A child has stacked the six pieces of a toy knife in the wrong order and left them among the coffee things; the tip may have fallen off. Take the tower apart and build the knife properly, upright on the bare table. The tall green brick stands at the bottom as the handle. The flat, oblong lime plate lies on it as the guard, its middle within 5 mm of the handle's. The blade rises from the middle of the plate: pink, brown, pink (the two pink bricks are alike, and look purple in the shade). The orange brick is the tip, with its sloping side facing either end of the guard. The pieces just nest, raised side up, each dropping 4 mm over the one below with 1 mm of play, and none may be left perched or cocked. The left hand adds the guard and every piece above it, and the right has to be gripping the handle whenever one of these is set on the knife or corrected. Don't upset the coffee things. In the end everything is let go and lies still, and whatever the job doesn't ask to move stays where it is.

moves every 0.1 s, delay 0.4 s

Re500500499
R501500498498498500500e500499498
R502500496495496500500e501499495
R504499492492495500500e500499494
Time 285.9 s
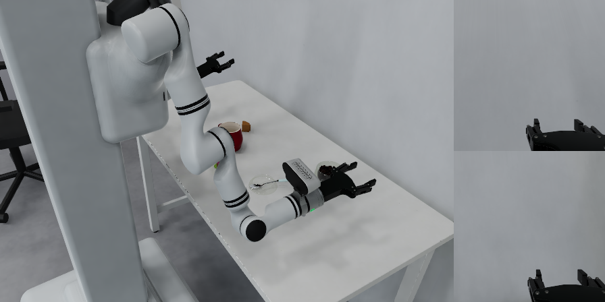C534 R584647446589489543545513412062e488610420 L498629609582472550555514418062e413608554

R505499492490494500500e498500494
R506498491488492500500e497499492
R506496491486491501500e497498489
R507493490485491500500e496498488
R505493495484490499500e500495485
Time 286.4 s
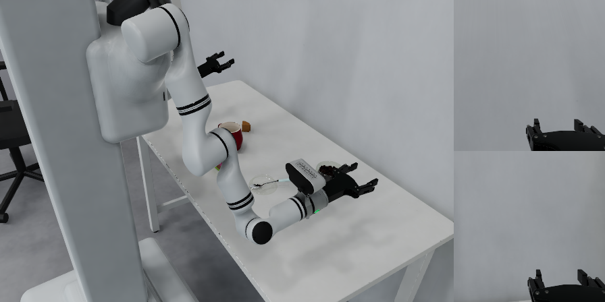C534 R585647445586492550551507414062e489609418 L498629609582472550555514418062e413608554

R503493500483488501500e501493482
R502490504483487500500e500493481
R497493510483486500500e501491480
R493493515483486501500e500491480
R487494521484485501500e498491480
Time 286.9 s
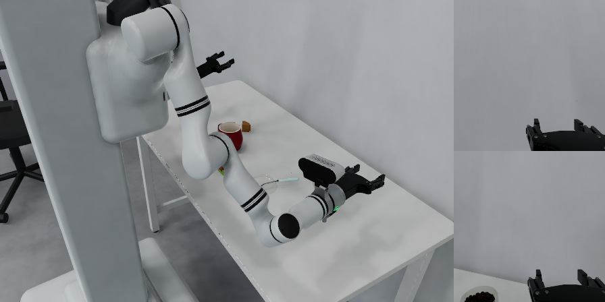C534 R587645444575508566566487426062e489608412 L498629609582472550555514418062e413608554

R478501526485484502500e499490480
R471504529487484503500e499489481
R463507532488484504500e498489481
R455511532489484506500e497488482
R448514530490485507500e497488483
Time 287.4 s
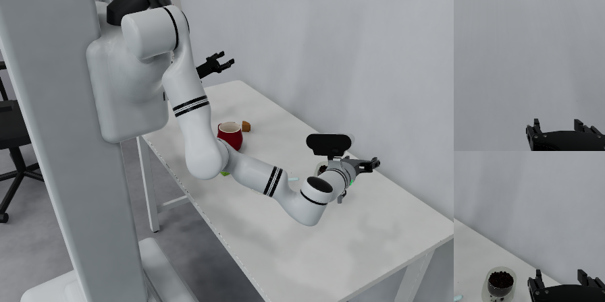C534 R582642455553531579584472454062e489604402 L498629609582472550555514418062e413608554

R443516528491485507500e497488484
R439517523493486508500e497489485
R438515519494488509500e497489486
R439513514495489510500e497490488
R443511510496490509500e498491490
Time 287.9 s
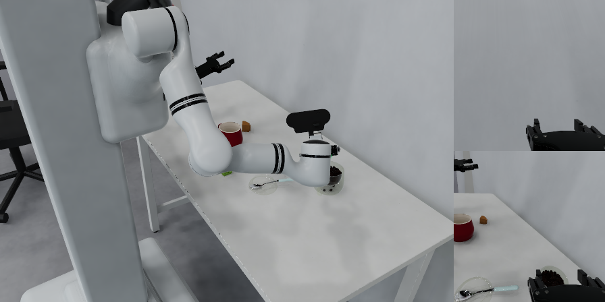C534 R558648473524551583596477486062e488598393 L498629609582472550555514418062e413608554

R450509507496492508500e498492491
R459505505497494507500e498493493
R471504501498496505500e498495494
R483502500499498503500e498497496
R494500500e498498498
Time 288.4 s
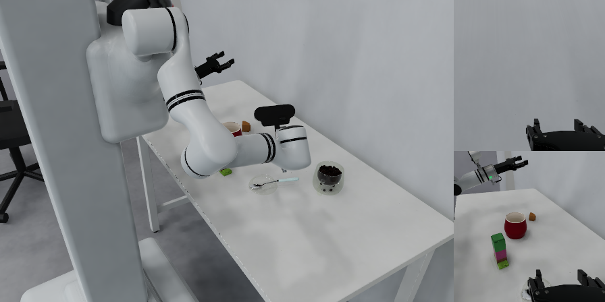C534 R526655483497560580599493509062e487594388 L498629609582472550555514418062e413608554

hold
hold
hold
hold
L500501501e500500501
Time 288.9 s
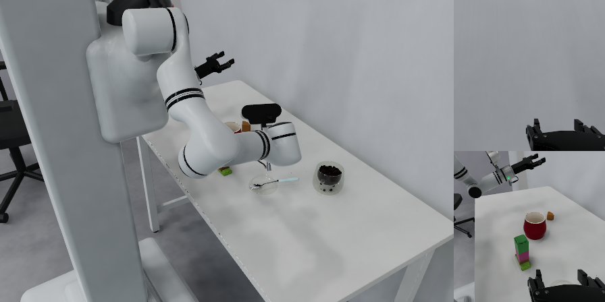C534 R515656484488562578599500515062e486592386 L498629609582472550555514418062e413608554

L501506505498499502500e499499502
L503511508497498503500e496498506
L502518514495498505500e494498508
L503522517493498507500e491497511
L505527517492498509500e487495516
L503530519491498510500e487495516
L502532520490497511500e488494515
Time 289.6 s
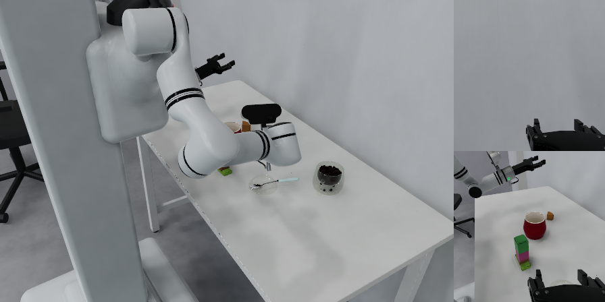C534 R515657484489562578599500514062e486592386 L498633612582476552556513418062e413607554

L503533515489499512500e488494515
L503533512489500512500e488493515
L503533509489501513500e489492514
L504531502489503512500e489492514
L503528498489505512500e488491515
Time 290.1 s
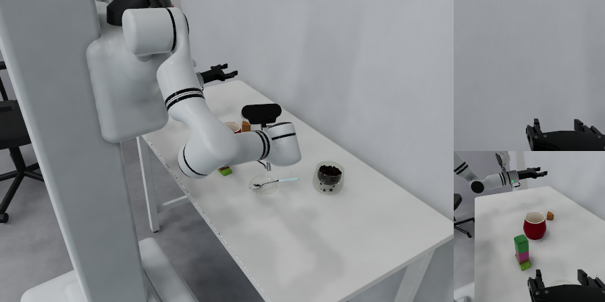C534 R515657484489562578599500514062e486592386 L501647619582498557557509418062e409605560

L503524492490506513500e486489515
L503519487491508513500e486489515
L501516483491509512500e486488514
L499513480493510512500e487488513
L498509476494511512500e487488512
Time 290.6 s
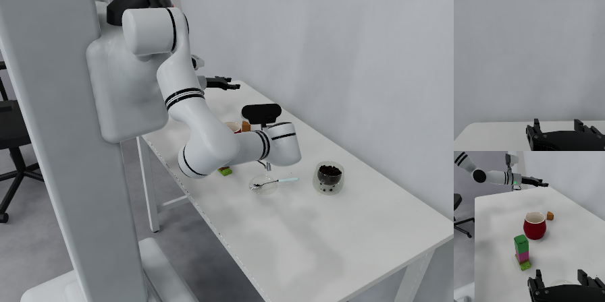C534 R515656484489562578599500514062e486592386 L505663619583527549550504414062e403601567

L496505475495511511500e487488511
L493503475496511511500e488488510
L491502475496511510500e489488509
L489500476496510509500e490489509
L489499480500511508500e491491506
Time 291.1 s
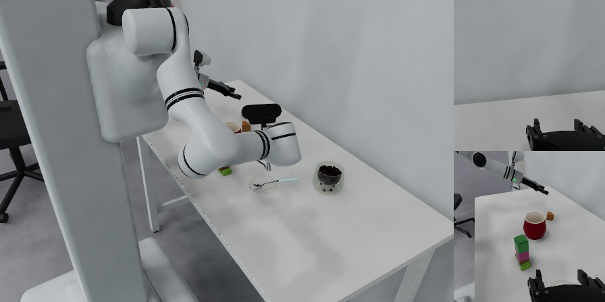C534 R515656484489562578599500514062e486592386 L506668607582550529532501405062e397595574

L490499481498507506500e493492505
L489501485499506506500e494493504
L491500491500505505500e496494504
L494501496500503503500e498496502
L497501500e499499501
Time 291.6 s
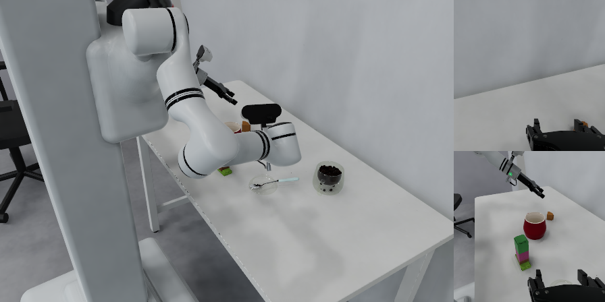C534 R515656484489562578599500514062e486592386 L504668595578562511514501401062e392590578

L498502501
L498501502
L498502502
L498502502
L498502502
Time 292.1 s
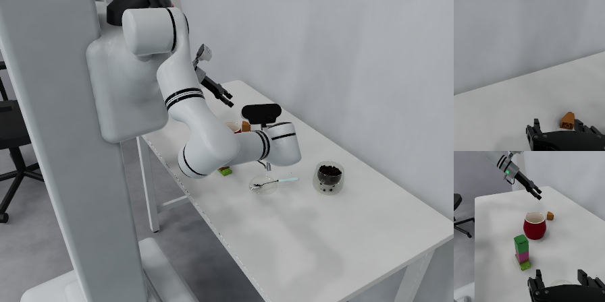C534 R515656484489562578599500514062e486592386 L501667590575566505506501400062e391588579

hold
hold
hold
hold
hold
